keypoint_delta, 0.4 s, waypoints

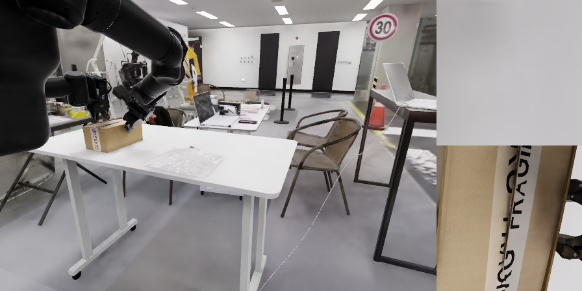R -400 273 1074, -54 69 49, 45 -26 85, 0. L -554 265 1151, -11 96 26, 48 -17 86, 40. Camera 355, 0 31 95, 100 0 0

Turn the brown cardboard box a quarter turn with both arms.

R516497486497497498495497498 L488488505497502495504501502
